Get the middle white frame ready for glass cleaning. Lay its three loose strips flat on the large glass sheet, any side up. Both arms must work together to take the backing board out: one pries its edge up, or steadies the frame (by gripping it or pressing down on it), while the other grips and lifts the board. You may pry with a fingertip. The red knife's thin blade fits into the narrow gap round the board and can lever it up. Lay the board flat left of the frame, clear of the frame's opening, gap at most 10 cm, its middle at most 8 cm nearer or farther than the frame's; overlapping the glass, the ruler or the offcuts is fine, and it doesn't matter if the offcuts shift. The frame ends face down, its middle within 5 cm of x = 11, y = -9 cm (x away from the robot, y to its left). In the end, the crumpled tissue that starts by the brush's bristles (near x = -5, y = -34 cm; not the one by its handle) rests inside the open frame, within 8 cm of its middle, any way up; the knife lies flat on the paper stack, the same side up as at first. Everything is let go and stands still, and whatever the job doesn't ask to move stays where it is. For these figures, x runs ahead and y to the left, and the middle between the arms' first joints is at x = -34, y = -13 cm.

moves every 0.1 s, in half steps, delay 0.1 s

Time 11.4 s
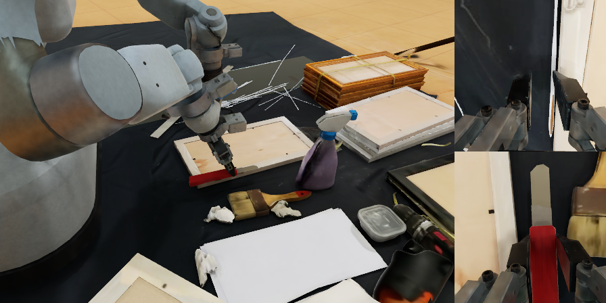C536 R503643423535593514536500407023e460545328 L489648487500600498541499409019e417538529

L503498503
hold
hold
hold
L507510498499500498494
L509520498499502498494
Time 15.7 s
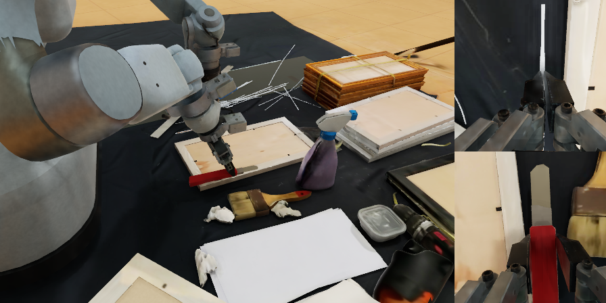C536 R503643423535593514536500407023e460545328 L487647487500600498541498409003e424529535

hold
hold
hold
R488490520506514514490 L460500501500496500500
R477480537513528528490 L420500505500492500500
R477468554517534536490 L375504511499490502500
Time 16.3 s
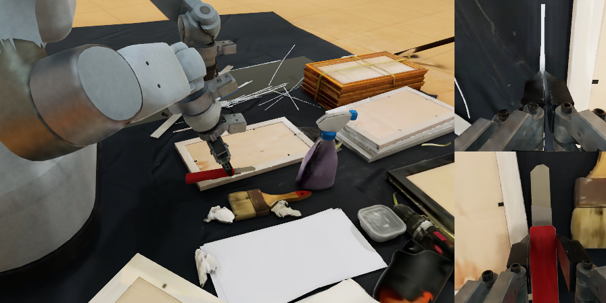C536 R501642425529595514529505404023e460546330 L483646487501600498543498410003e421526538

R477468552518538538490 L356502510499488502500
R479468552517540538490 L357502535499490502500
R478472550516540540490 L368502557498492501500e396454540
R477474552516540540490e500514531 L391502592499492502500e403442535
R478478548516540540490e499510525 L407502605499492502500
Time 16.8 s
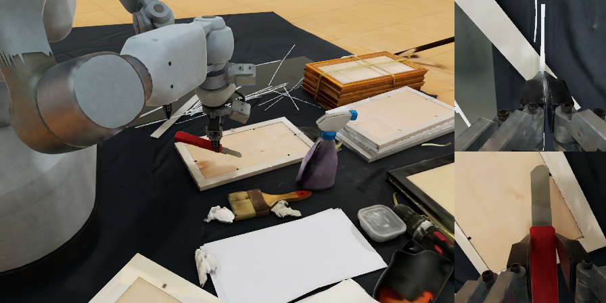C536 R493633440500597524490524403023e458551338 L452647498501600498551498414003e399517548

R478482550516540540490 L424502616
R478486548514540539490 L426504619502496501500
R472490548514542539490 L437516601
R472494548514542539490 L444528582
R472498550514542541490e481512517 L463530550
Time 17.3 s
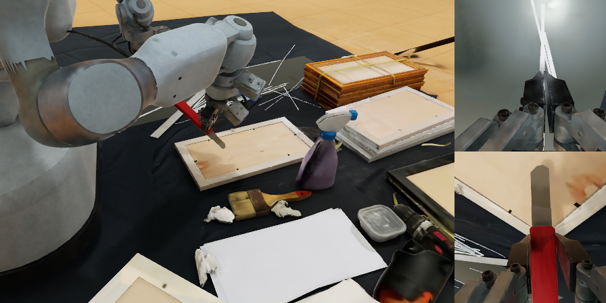C536 R486627454478588542448526419023e454555345 L436648524502600498554497416003e386503554

R472500550514542541490e479510515 L473526536
R473504546514542539490 L485514517
R470504550514542539490 L490506506
R471508544514538539490 L494502500e491506495
R474510543515536537490 L494502500e491506495
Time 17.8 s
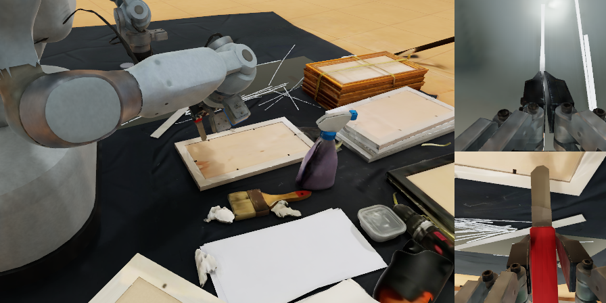C536 R480626468468571563416510447023e446558351 L432652530502600498555498416003e385503553

R485524523510522524490e453514537 L495502503
R492530508509506511490e470510533 L495502503
R500518500507502506490 L495502503
R501510496 L496502501
hold
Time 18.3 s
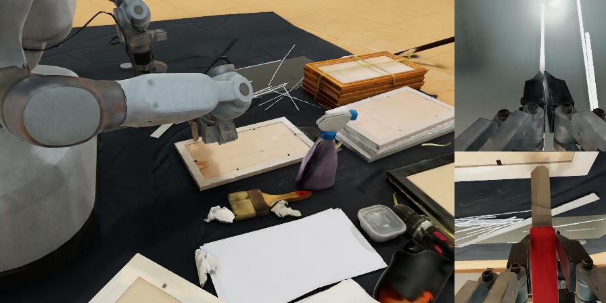C536 R478630472467560573409501458023e438561357 L432652530502600498555498416003e384503553

L498502501
L497502503
L497502503
L497500503
L496500501
hold
L498500501
L498500501
L498500501
L498500501
L498500501
L496500501
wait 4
R500502500
R500504500
R500506500
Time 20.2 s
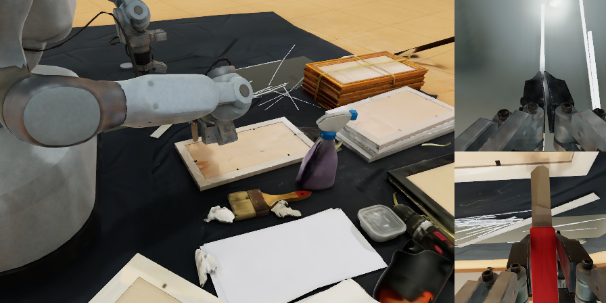C536 R478630472467560573409501458023e438561357 L431652530501600498554498416003e384503553

R499508502
R501508502e492502512
R502508501e492502512
R502506501
R501508498
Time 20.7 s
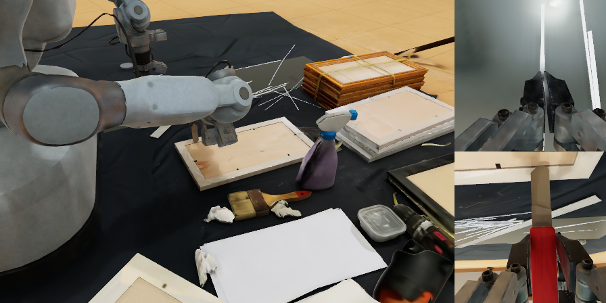C536 R478632472467560573409501458023e437561359 L431652530501600498554498416003e384503553

R501508498
R501508498
R502508501
R502508501
R502510499
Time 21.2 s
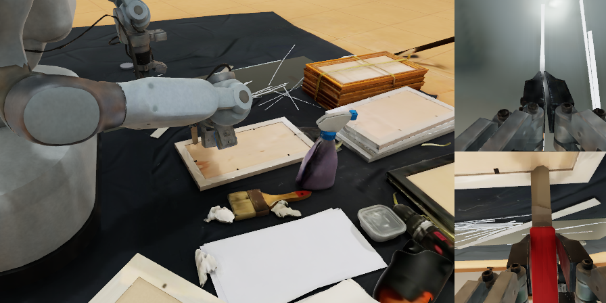C536 R477633472467559573409501458023e437561359 L431652530501600498554498416003e384503553

R500500500
R500500500500500500490
hold
hold
hold
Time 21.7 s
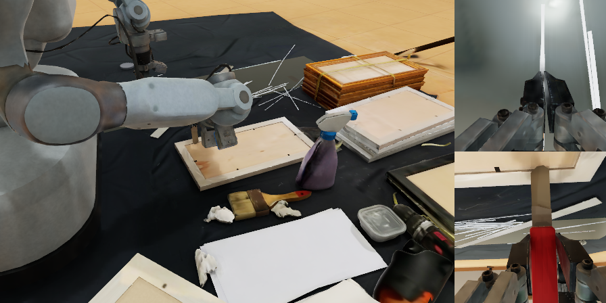C536 R477633473467559574409501458023e438561360 L431652530501600498554498416003e384503553

hold
R498502506 L500500500500498500528
R495504511496500499490 L500500500500498500528
R492504514 L515468490500500500521
R492506514 L532436482500500500506
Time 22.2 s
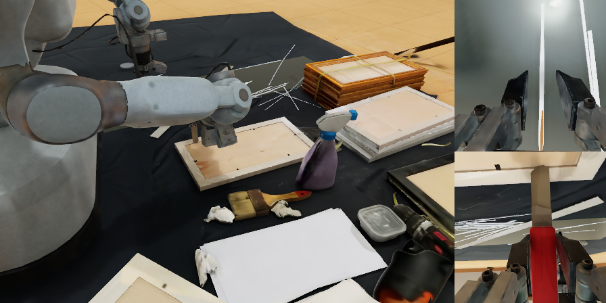C536 R477633474467560573409501458023e438561360 L431652530501600499555498416028e384503553

R495506509498500499490 L580436451488500484500
R496508505496500499490 L611454429475498470500
R498510501491500495490 L619474423470496465500
R500514500485500494490 L621484430469496462500
R501516496484500491490 L619492429469498462500
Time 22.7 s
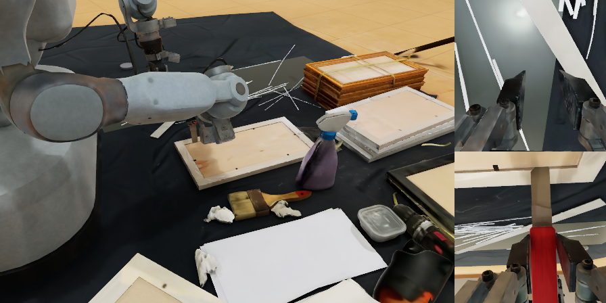C536 R476634476468563570409501458023e438561362 L453640514520596481553473420030e384501554

R502518492484500491490 L616494434470496465500e507554481
R503518490485502494490 L614496432470496465500e509564475
R503520488485502494490e518496486 L616494432469494462500
R503520488485500494490e524496482 L611496437470496465500
R502518486485500494490 L606498440474496468500
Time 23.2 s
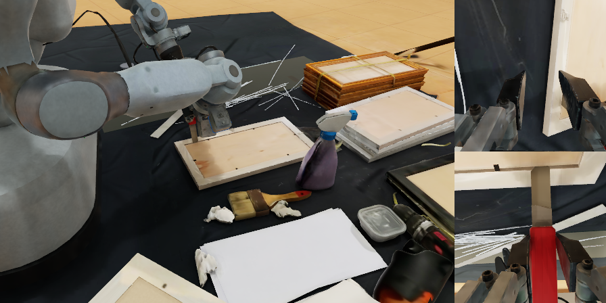C536 R476635478471571564409501458023e439561362 L483637494551574456538435434030e387514549

R504518487485500494490 L591500455478496473500
R504518487487500494490 L579498462482496476500
R503518488487500494490e521496491 L557500482488496484500e515546467
R503518488487502494490e524494488 L539502488492498490500e509534474
R502518486485500494490 L518504501497498495500
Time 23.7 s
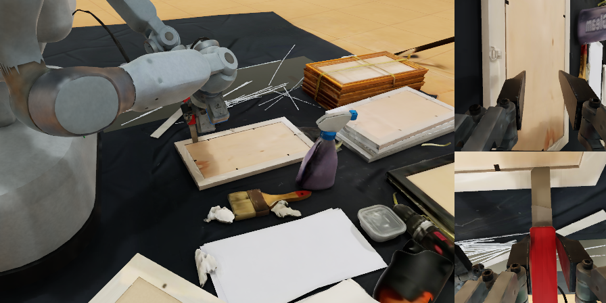C536 R475636479474577558409501458023e443561362 L502636482565553446524418448030e394529540

R502520486485500494490 L506504502
R503520488481500493490 L501502504
R503520490479500492490e528494504
R500520492476500489490e535494510
R500518492473500486490
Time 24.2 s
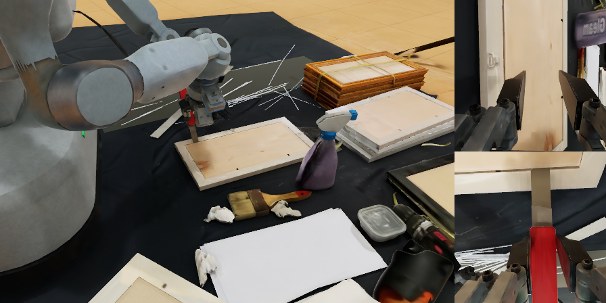C536 R475638480479585548409501458023e447560364 L503636482566552445523417449030e394530539

R500510492475500487490
R499496496480500490490
R503482497487500494490
R504470499495498496490
R507470496
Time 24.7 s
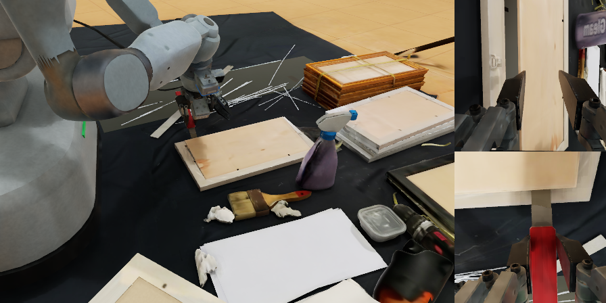C536 R475638478486594531409500458023e453559368 L504636482566552446523417449030e394530539

R507472491
R505482495
R504492499
hold
hold
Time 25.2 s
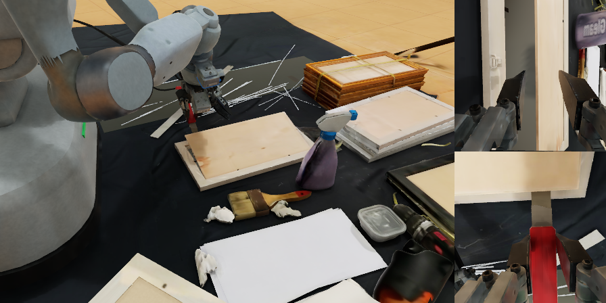C536 R476634477486594531409501458023e454558367 L504636482566552446523417449030e395531539

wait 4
L518510488
L535522479
L547528472500498500500
L546532475
L536526481
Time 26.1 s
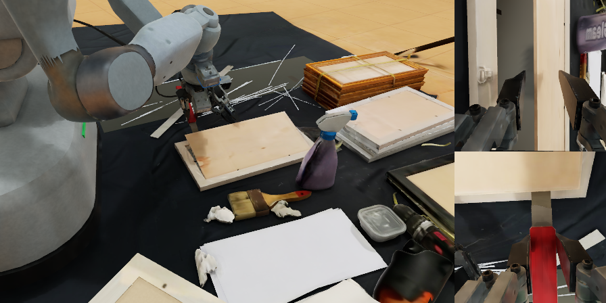C536 R476634477486594531409501458023e454558367 L510641477566552446524417450030e399535535

L527518491
L515510500
L504504499
hold
hold
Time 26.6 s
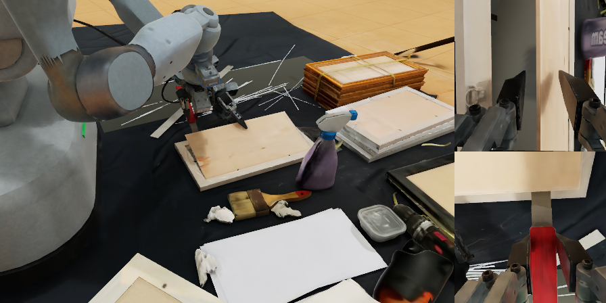C536 R476634477486594531409501458023e454558367 L515644475567552446524417449030e403539531

hold
R500494500 L502498501500500500469
R501490498 L502498501500500500469
R501484498 L502496501500500500480
R503480497 L496500505501498502488
R503476497 L497492503501498502488
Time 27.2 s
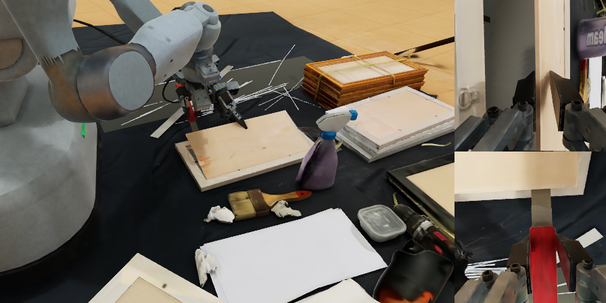C536 R476632476486594531409501458023e455558366 L515642474567551446523417450013e403539531

R503474497 L497490503501500502488
R502482499 L495496505
R502492501 L493506509501500502490
L493510511501498502491
L493510511503498503491
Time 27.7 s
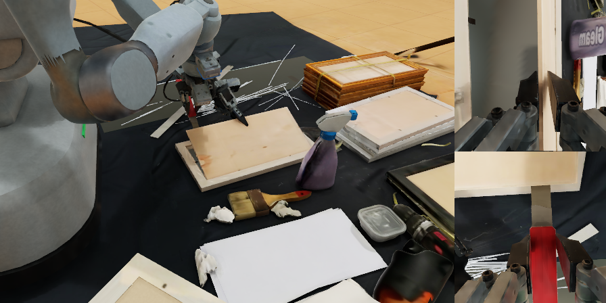C536 R476628475486594531409501458023e456558365 L516639473567550445523416450009e403538532

L493510511
L493512511
L493512511
L493512511
L493512511
L493512511
L493512511
R469490508 L493512511
R439482516500498500490 L493512511
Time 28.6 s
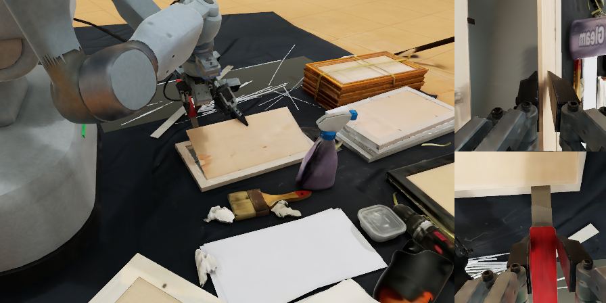C536 R476628475487594531409501458023e456557364 L516639473567551445523416450009e403538532

R416472473497482495490 L493512511
R419466424495470488490 L493512511
R462480388492464483490e501484407 L496492505
R497488383493462481490e503478405 L498474501
R533502380492464483490 L499448496
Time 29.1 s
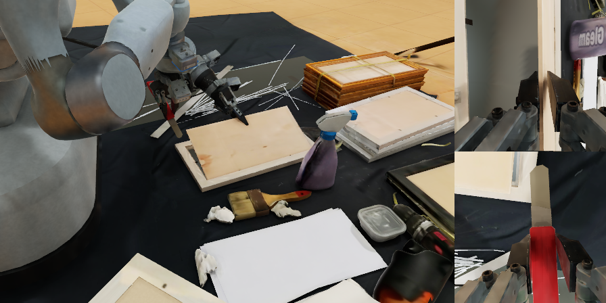C536 R463623460490597524421507440023e456555351 L516638473567552446524417450008e402537533

R550508385492464485490 L504432487498500499493
R563510385492464483490 L483440524
R564510387493464481490 L460452562
R562512387492466483490 L442474596e445454535
R562512388492466483490 L436486603e445458526
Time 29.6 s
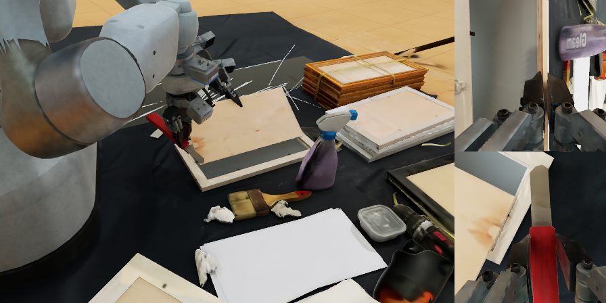C536 R476626429498599515446512417023e462544328 L510626482566552447524417449003e395527541

R568516390490464483490 L434496612
R573518392490464483490 L433500621
R582522398490464483490 L437506615
R588528398490466483490 L439512610
R594532408490466485490 L460534570
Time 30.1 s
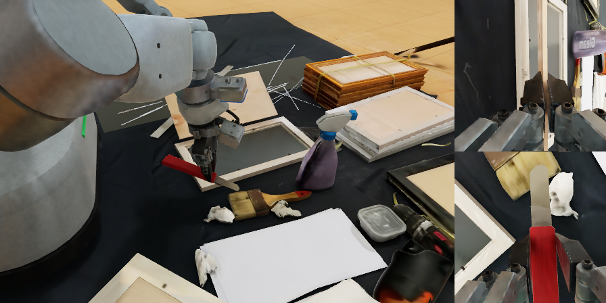C536 R494631403510599509479511403023e465528312 L494626510567551446524417450003e386519546

R598534407490466485490 L481554532e506540477
R603534412490466483490 L493558509e512552470
R604536410488468482490e500480485 L494554521
R595540418490468485490e502490494 L491554531
R588544423491470487490 L489562532
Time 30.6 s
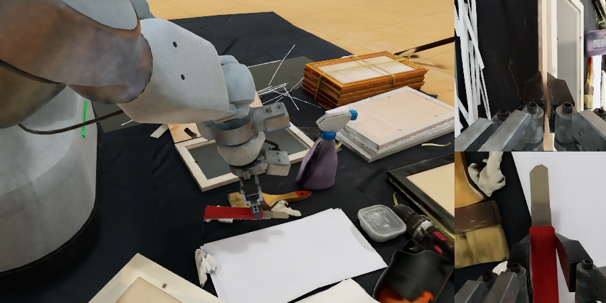C536 R518639382523597508513505401023e467520306 L490637517567550445523416451004e388526542

R563554437494486492490 L482558526505500504500
R542560453 L485548519505500504493
R521550477 L489530511503500503491
R515534483 L490520508503500505489
R509518490 L490512506503502503488
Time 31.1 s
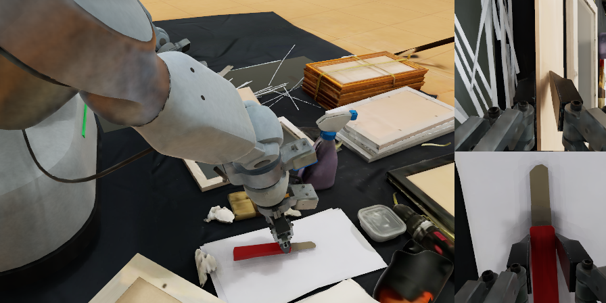C536 R531651371527596507522501403023e469521308 L489645521568550446523416451012e393532538

R503508497 L491512504503502503488
R501502498 L491512504
L491512504
L491512504
L491510504
L491510504
L491510502
L491510502
L491510504
L491510504
R501502498498500499533 L483516508504494501514
R501502498498500499533 L477522516507490498512
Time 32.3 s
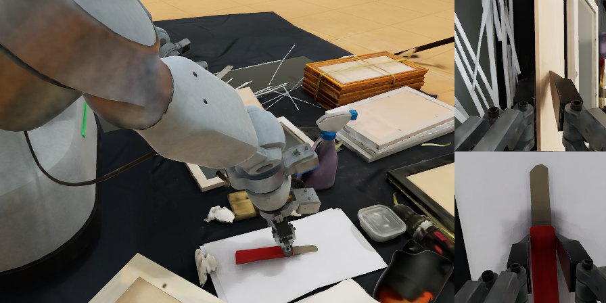C536 R531652371527596507522501402025e469522309 L489646522568550447523416450013e392532538

R496470501500500500529 L474518518507488496509
R490436506502498501511 L489504516504490493500
R459434536502510501500 L491496518504490495500
R428448565502524501500 L492494523504490495500
R396476592505530504500 L483470524507488491500
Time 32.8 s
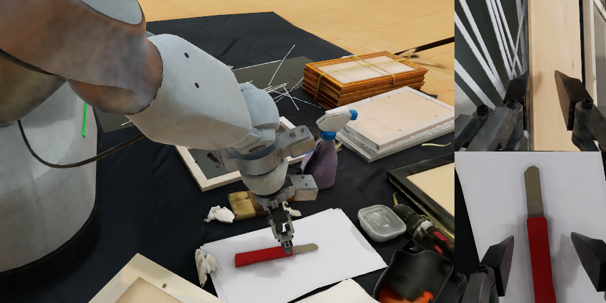C536 R527643372528596502515498401055e467520307 L484649527574551457525419447023e386531537

R394492591503532503500 L477450525509484490500
R397502588503530503500 L466422518511482489500
R405502582504528501500 L466400503512484487500
R422500564503524503500 L469408493509488490500
R435500555503520503500 L476422489507490491500e453434518
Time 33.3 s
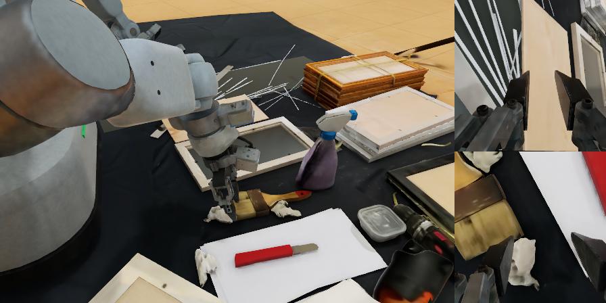C536 R504641391527596496486499401055e462532313 L477633536584549476527424441023e373517544

R459500536502514501500e479534523 L487446488504492495500e469458508
R470500527502508501500 L492464492501494496500
R487498511 L500478494
R496498507 L500492494
R501496504 L503494497
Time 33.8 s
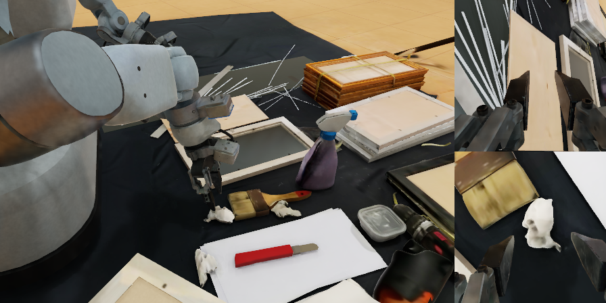C536 R495642398525597494477500403055e459538318 L473624536586547482528425440023e367508546

R501496504 L505494497
R501498504 L505496497
R501498504 L503496497
R501498504 L503496497
R501498504 L503496497
R501498504 L503496497
L503496497
L503496497
L502496499
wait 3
R506520500500508500500
R511542497500518500500
R513554491498514501500
R511556489498506501500
